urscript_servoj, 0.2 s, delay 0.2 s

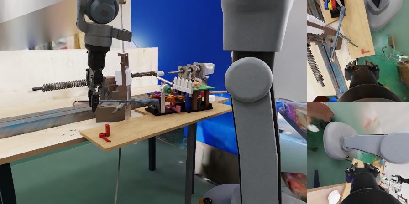R joints -147 10 49 118 -91 23 21, 78 -205 62, 1 71 -71, 0 71 71, 29. L joints 110 38 -35 -106 -5 -1 26, 413 383 116, 20 -2 -98, -77 61 -17, 40. Camera -71 926 307, 44 -86 -25, -89 -45 0
servoj([-2.5650, 0.1772, 0.8550, 2.0520, -1.5847, 0.3981, 0.3601]) # right
rq_move(184) # right
servoj([1.9183, 0.6561, -0.6114, -1.8424, -0.0888, -0.0163, 0.4463]) # left
rq_move(157) # left

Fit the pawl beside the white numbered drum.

rq_move(187) # right
servoj([1.9242, 0.8013, -0.6083, -1.8250, -0.2659, -0.0930, 0.5354]) # left
